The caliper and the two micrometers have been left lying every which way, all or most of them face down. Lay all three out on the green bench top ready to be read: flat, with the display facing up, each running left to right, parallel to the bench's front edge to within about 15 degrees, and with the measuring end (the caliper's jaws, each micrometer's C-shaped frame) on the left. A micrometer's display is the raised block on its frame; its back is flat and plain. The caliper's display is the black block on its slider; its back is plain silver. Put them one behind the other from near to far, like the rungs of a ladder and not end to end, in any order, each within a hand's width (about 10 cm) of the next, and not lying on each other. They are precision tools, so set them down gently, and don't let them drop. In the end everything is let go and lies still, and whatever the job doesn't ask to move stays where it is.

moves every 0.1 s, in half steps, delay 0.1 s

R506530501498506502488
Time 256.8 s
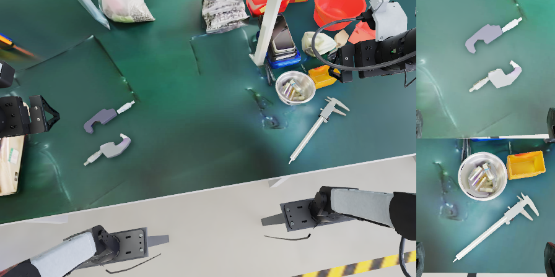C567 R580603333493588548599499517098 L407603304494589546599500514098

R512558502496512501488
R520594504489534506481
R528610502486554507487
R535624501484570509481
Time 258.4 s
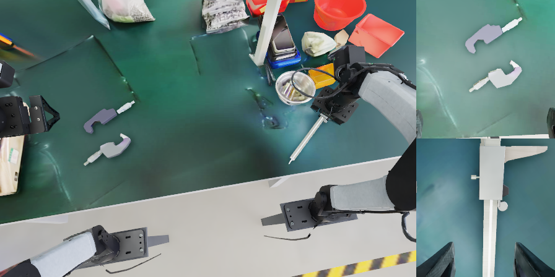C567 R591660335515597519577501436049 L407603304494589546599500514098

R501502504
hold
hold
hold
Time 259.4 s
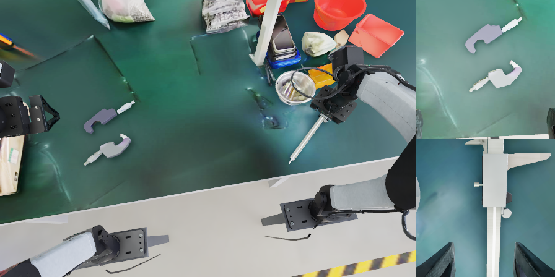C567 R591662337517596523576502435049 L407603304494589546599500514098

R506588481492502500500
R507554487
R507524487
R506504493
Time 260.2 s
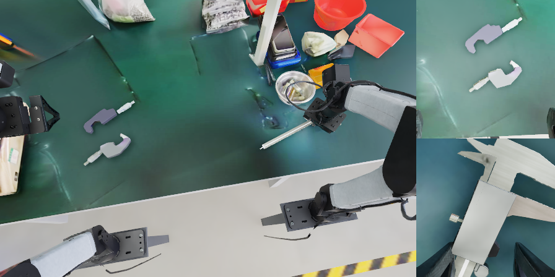C567 R591675335516597520576501435049 L407603304494589546599500514098

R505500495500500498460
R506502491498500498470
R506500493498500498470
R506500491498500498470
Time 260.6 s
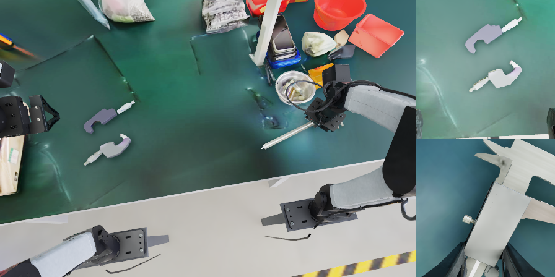C567 R591675336516596521576502435031 L407603304494589546599500514098

R506500493
R506500493
R503500495
R503500495
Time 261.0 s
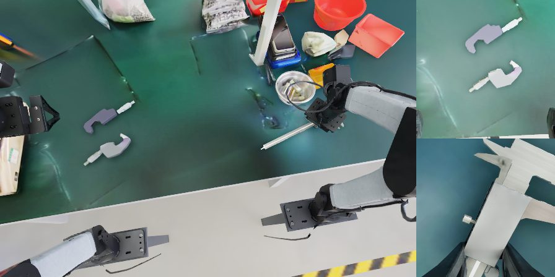C567 R591675335516596521576502434031 L407603304494589546599500514098

R503500496
hold
R502500500498498498518
R502500500498498498518
R502500500498498498515
R496498509
R494498509
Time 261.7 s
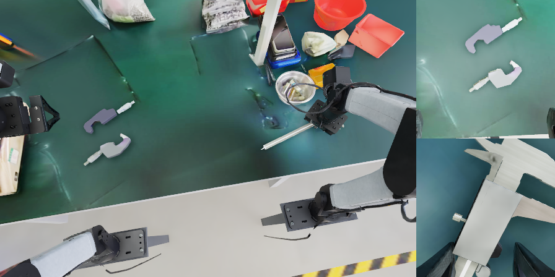C567 R592675334518596519576498435048 L407603304494589546599500514098

R494498509
R494464507
R494430507
R495406513507500504500
R497396526516500503500
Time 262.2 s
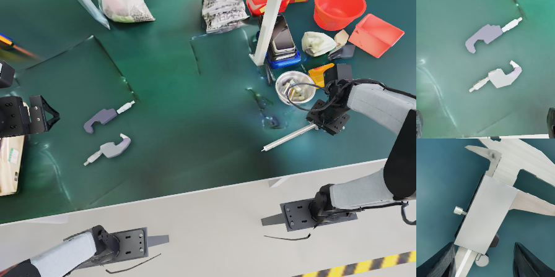C567 R592671331518597514576495435048 L407603304494589546599500514098

R496424528516500503500
R495456524512502502500
R494478517507502504500
R495482515507502504500
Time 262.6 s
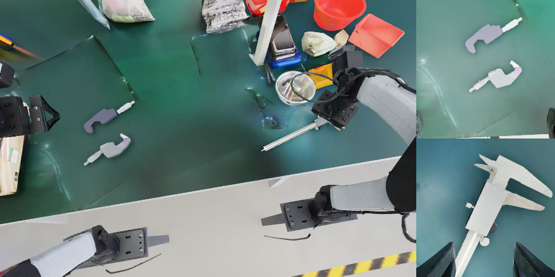C567 R592662333518597517576497435048 L407603304494589546599500514098

R495482515507500504500
R495482515507500504500
R495484513507500504500
R494490509505500503500
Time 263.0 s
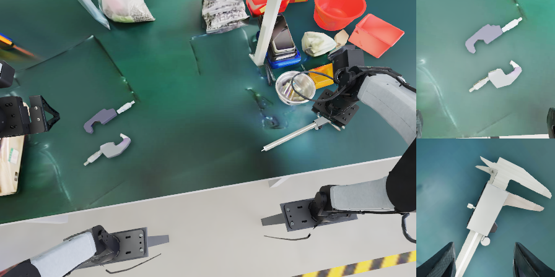C567 R592661334518597518576498435048 L407603304494589546599500514098

R495492505
R495494503
R498496502
hold
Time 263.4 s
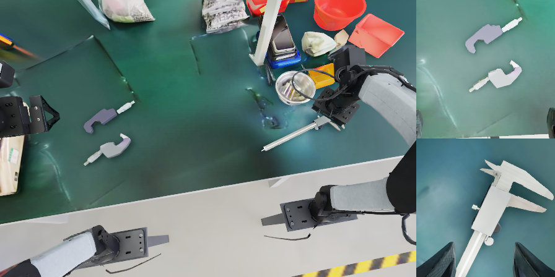C567 R592660334517596520576500436048 L407603304494589546599500514098

hold
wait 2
R481502492500518502500
R464502485500536502500
R457508481500556502500
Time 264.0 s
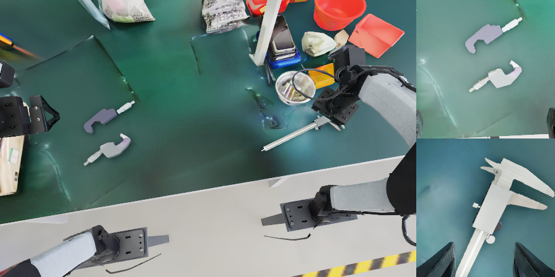C567 R590660334517597519574500433048 L407603304494589546599500514098

R462512484502570500500
R478524489502566498500
R489540494501556496500
R498556491497538495500
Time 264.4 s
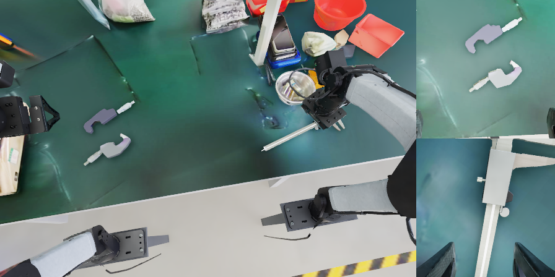C567 R583661332518597515553504415048 L407603304494589546599500514098

R504568491495522493500
R506580481489512492500
R507588477487506493500
R507568475487502493500
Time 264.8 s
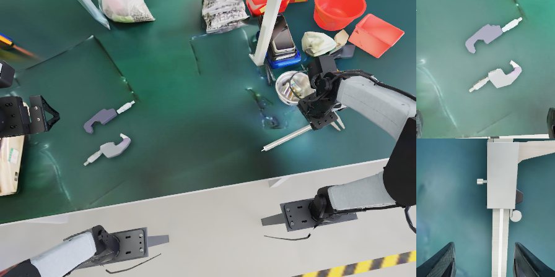C567 R582668334520597516542507409048 L407603304494589546599500514098

R508548473487500493500
R507530477489500492500
R506528479491500492500
R507528477491500492500
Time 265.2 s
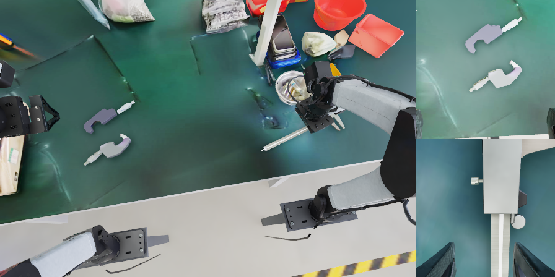C567 R582671334520597515541506409048 L407603304494589546599500514098

R507528477489500494500
R506522483491500494460
R504512491495500495460
R501506494498500498475
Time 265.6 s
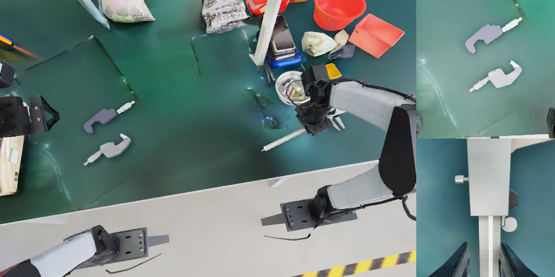C567 R583675331522597511541501409021 L407603304494589546599500514098

R500502498500500500485
R500502498500500500485
R500502498500500500485
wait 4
R491474496 L523512507508508502491
R483444494 L548526514516516503491
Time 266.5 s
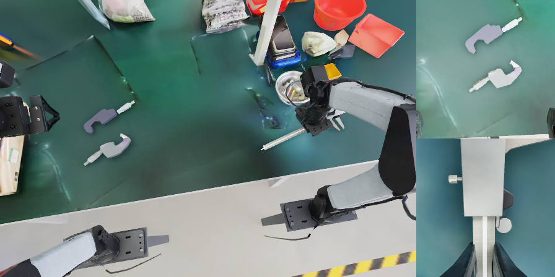C567 R583675331523597511541500409016 L407604305494588546599500514096

R452408496515498517490 L567532514529532508486
R426376512536500534490 L571526510543544511490
R398362522550496553490 L572526508551556512486
R381368515550494565490 L578528508552566515490
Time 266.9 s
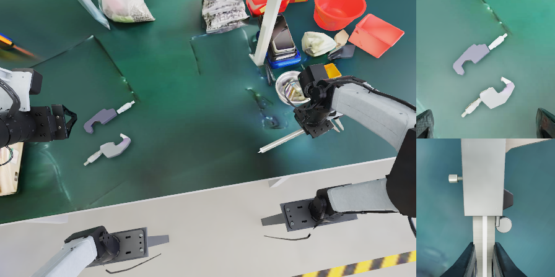C567 R577665327517598515543506410016 L415609309498577564600505498079

R369380502541490571490 L584534509552572517486
R361386490534484574490 L590534508551576519490
R352390486530480575490 L593536507551578519495
R348390485527476577490 L595534507553578519500
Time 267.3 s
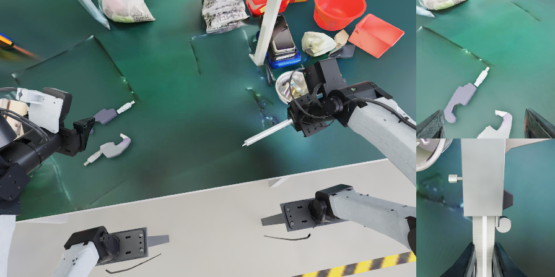C567 R558650326486592535542538417016 L425614312515554583593520470063

R346398475519472575490 L593534505553578519500
R348404467515468575490 L594536501551578519500
R349412461510464571490 L593536496549576518500
R354416456504460570490 L591536496547576518500
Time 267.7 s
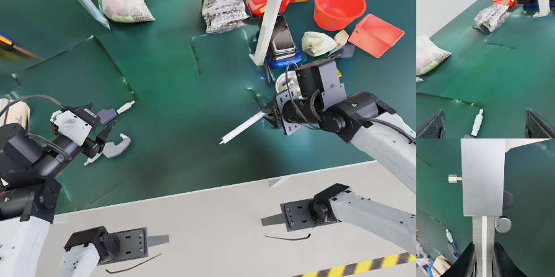C567 R534637326451575544535563431016 L437619316541528587575544451063

R358420455501454567490 L587542495543572517500
R363426452499450563490 L583544492542570517500
R371442451496444558490 L580546490542568517500
R378452449495438554490 L578542487542568517500
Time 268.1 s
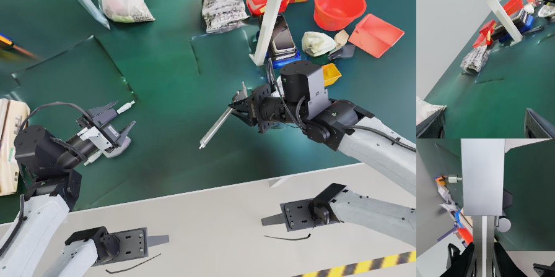C567 R511626323421550536524578442016 L448624320566510574551567446063

R390462449494432550490 L576544487538564516500
R401468445494426548490 L574544486536560513500
R421480445496428542490 L571538492531548510500
R438488445497428536490 L568534497521536508500
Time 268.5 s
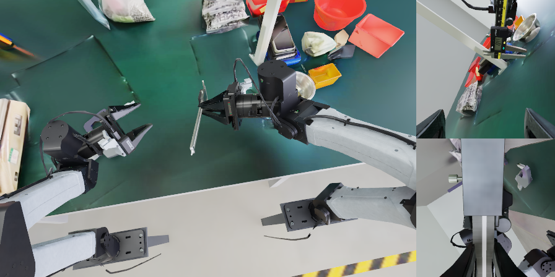C567 R492623321404526511517584449016 L459631320585501552529582451063

R459500451497440526490 L545512501515522505500
R474504458500450520490 L522496502512512502500
R486486467503466515490 L507488504510506502500
R495474473504476511490 L507488504506506501500
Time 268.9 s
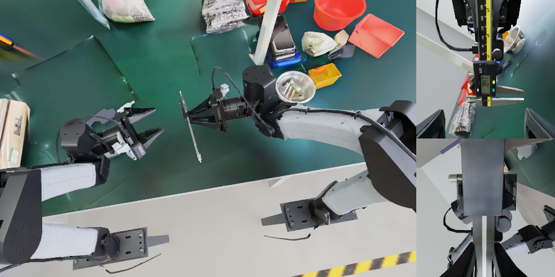C567 R485629317402515488519585450016 L465635320590501543522585452063

R500466480506482509490 L507488504506506501500
R501464486508486510490 L505490503504506501500
R500464488508488510490 L504494503
R500466490508488510490
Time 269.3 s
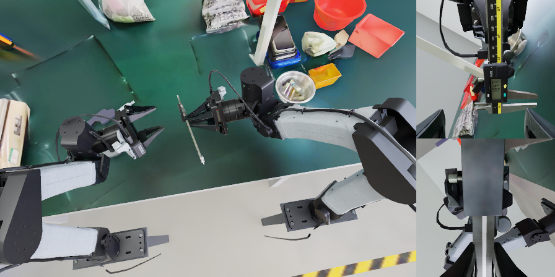C567 R484630315402514484520584450016 L466633320591500541521586454063

R500468492509490508490
R501470496507492507490
R500474502507496506490
R499480504505500503490
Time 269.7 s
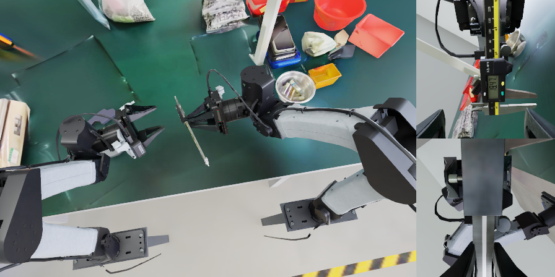C567 R484627314403512479521585452016 L466633320591500540520586454063

R501488504
R503492505
R503494505
R502494502
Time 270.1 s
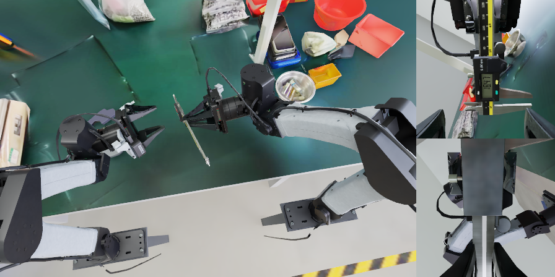C567 R484626314403511479520586453016 L466633320591500540520586454063

hold
hold
hold
R499502504
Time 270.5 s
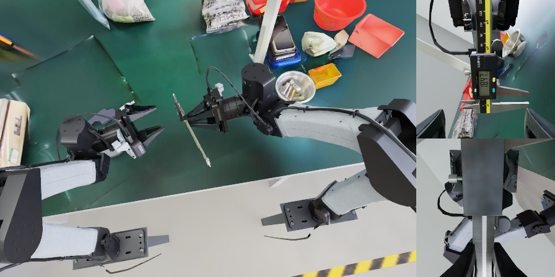C567 R484625314403511479520587454016 L466633320591500540520586454063

hold
hold
hold
hold
hold
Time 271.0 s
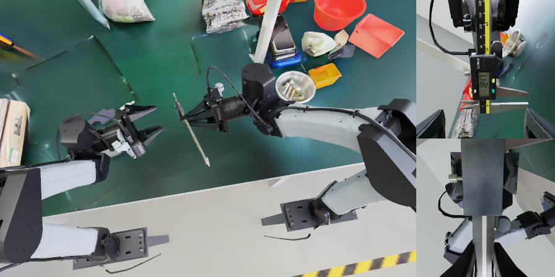C567 R484625314403511480520587454016 L466633320591500540520586454063

hold
L528500514
L557500530502498500500
L570498539
L565498544502492498500
L536498536502488498500
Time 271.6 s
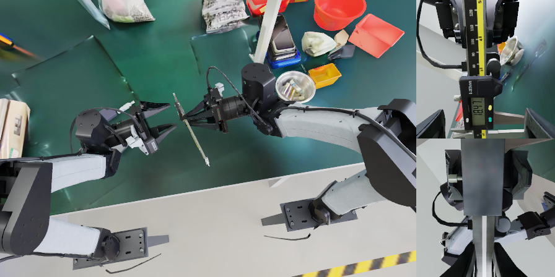C567 R484625314403511480520587454016 L476634323593500536518587453063

L511498525500488498500
L495496515500490498500
L494494511502494498500
L496494507
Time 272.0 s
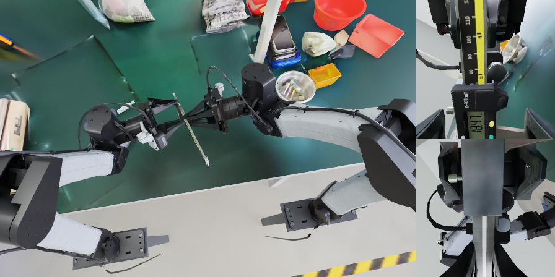C567 R484625314403511480520587454016 L480634325592501538519586453063

L496494507
L497496505500496500460
L497498504500496500460
L498498502500498500460
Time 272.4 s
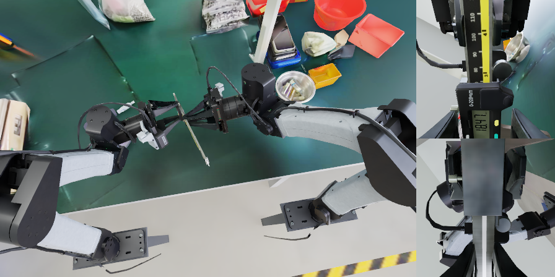C567 R484625314403511480520586454016 L480634326592500540520587455035

L498498500498498500473
L498498500498500500474
L498498500498498500474
hold
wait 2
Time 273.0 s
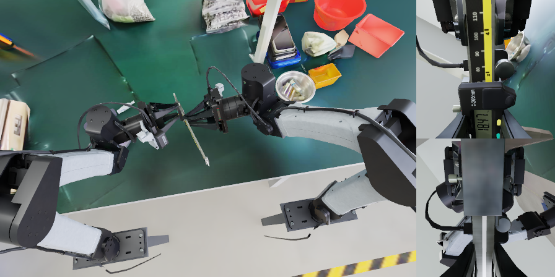C567 R484625314403511480520586454016 L480634326592500540520587455027

hold
hold
hold
R500500500500498500527
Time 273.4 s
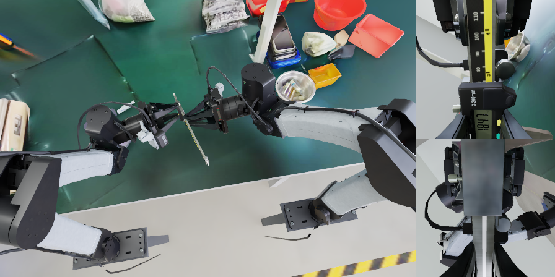C567 R484625314403511480520586454016 L479634326592500540520587454027

R500500500500498500527
R500502498500498500520
R501510496 L501498494
R503510496 L502498492
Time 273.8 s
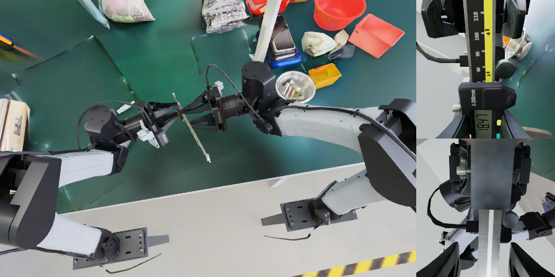C567 R484624314403510480519587455042 L479634327591500542521586453027

R503510496 L502500492
R518510500 L476502487500502502490
R534508505 L450504484496500501490
R554508507 L445506489480492506490
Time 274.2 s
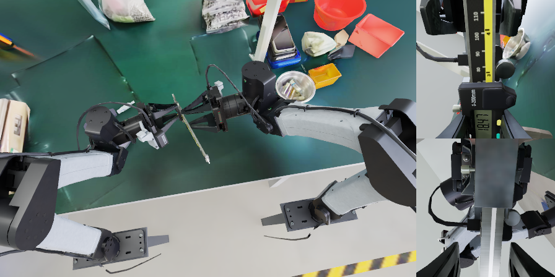C567 R485624315403510479519587455042 L477634326590501543521585453027

R567508501 L456510495466486507490
R577512493506498501500 L471502500465482511490
R582516488513498505500 L475500513466476516490
R569522479525496509500 L476498530467472522490
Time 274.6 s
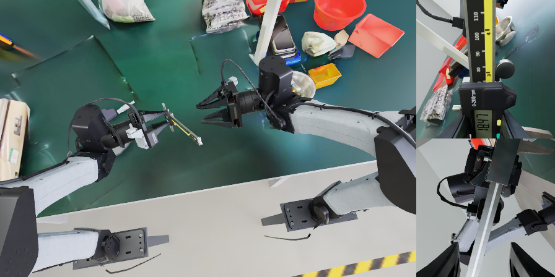C567 R495623317402510481517588457042 L471639323587518547522570432027

R557528473534496511500 L477488544472472527490
R537530467542496513500 L481486551473474531490
R528534465542498513500 L487490553470476535490
R518536463542498513507 L493498556467478542490
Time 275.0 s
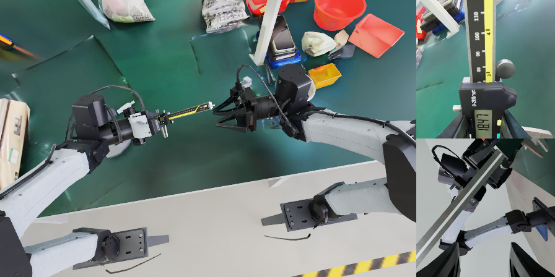C567 R503625314402506482510597476042 L466644325574546549525549416027

R513540464539500510507 L494508560464478546490
R509542465537502510505 L496526562461480551490
R506544469535504509500 L494536562458480555490
R502546470531506506500 L496540562460484557490
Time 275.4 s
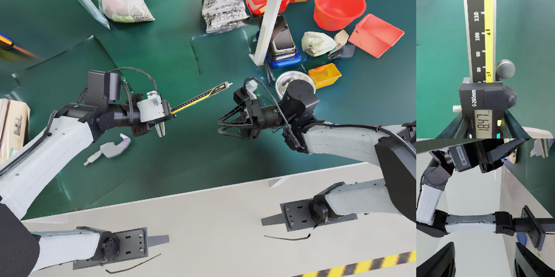C567 R506627309402501482500600503049 L466647329553576537524529407027

R501550474524506503500 L498542561461488560490
R504546480522508502500 L499548557463492560490
R505542485520508502500 L501554553465496560490
R509542486514506501500 L500564549471498553490
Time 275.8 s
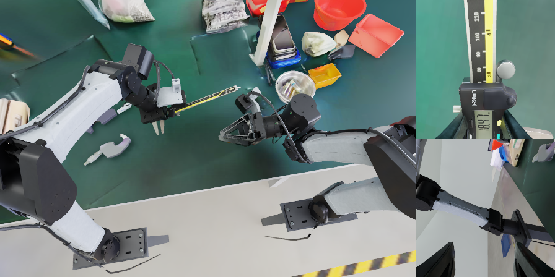C567 R507631304402499483495597522050 L465655334522597513522508403026

R513540484508506500500 L501574547476500546490
R510534490501506496500 L501576537488502528490
R507530495495506495500 L501574527497502516490
R504522501495506495500 L503558517501502506490
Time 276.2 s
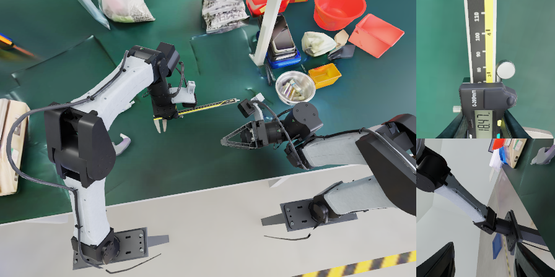C567 R508633302401498483493595531050 L465666340500600500522500402026

R502522500493504494500 L503552505
R502520500493504496500 L504554493491504502490
R502518500493504496500 L504554491489504502490
R502518500493504496500 L504546493491504502490
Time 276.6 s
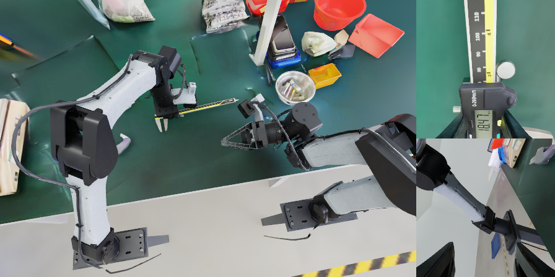C567 R508634302401498483493595531050 L465669342498600503522504403026

R502512502493504496500 L506538493492504500490
R500508502495504497500 L504532493492504500490
R500504502 L506530493492504500490
L506530493492504500490
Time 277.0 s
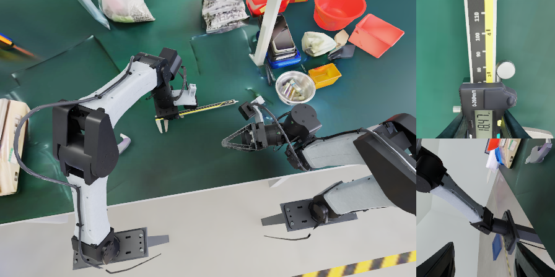C567 R509636302401500485496596528050 L465671342498600503522503403026

L506530493492504500490
L505526495494504501490
L507514497
L506502499
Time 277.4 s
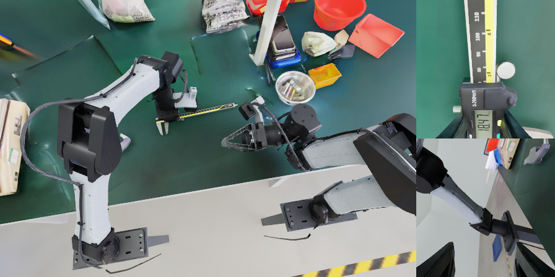C567 R508636302401500486496596527050 L464675341497600500522500402026

L504498501
R500496498
hold
hold
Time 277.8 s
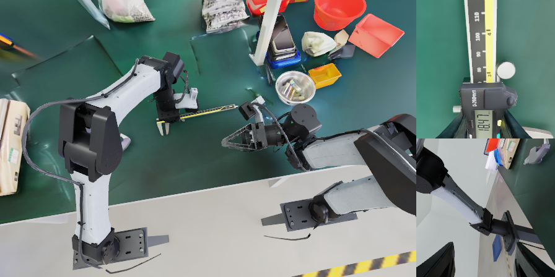C567 R509636302401500486496596528050 L465675341497600500521500402027

hold
hold
L502502500
L500506502
L500510500
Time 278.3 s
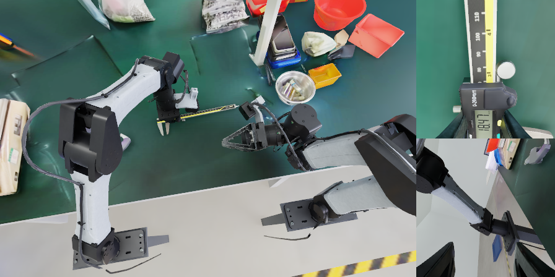C567 R509636302401500486496596528050 L465675341498600500521501402027

L499514496
L497518493
L496522491
L496524491
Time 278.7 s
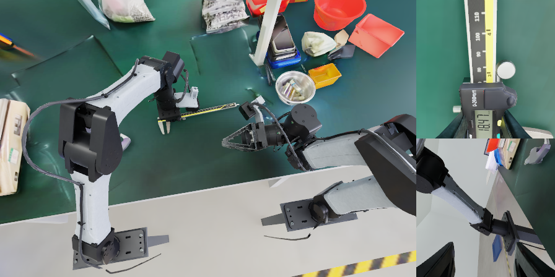C567 R509636302401500486496596528050 L466675342498600502521502402027

L500500500500500500490
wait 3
L500500500500500500536
L500498500500500500536
L500496500500500500528
L498494500
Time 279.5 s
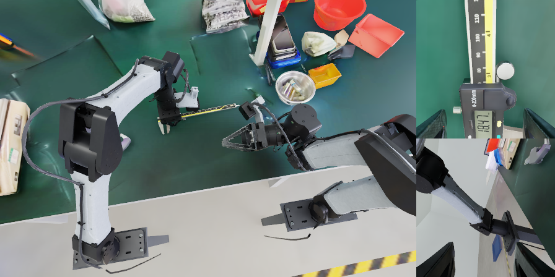C567 R509636302401500486496596528050 L466675342499600502521502402061

L498474500
L498454500
L481420504502494500500
L464396507504488499500
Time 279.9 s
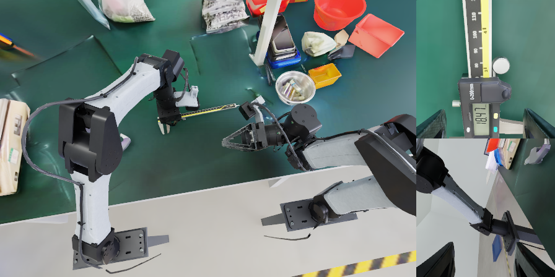C567 R509636302401500486496596528050 L466672342498600500521500402061

L414396509506476499500
L366402518511464498500
L329418518511458498505
L320438510508460500505
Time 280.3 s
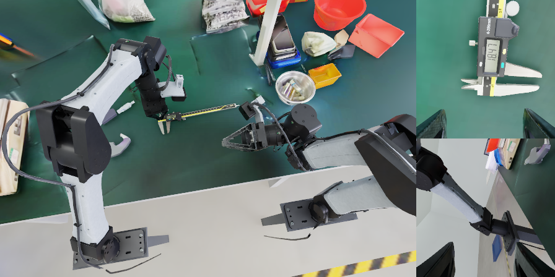C567 R509636302401500486496596528050 L453661343499600499532499405062

L327462498502464500508
L331478490500466502506
L347492489498468502507
L359500490498468500505
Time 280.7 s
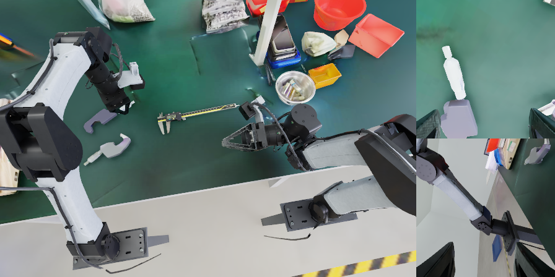C567 R509636302401500486496596528050 L424657345500600501553501415071

L398514491498476500507
L425530497498484500505
L462530496496492501500
L483526494
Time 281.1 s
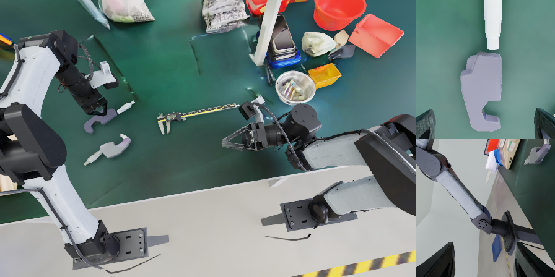C567 R509636302401500486496596528050 L407658345499600502564502423078

L492518490494498501500
L492516490
L492516488494498501500
L492516488494498501500
L492514490
L491510492
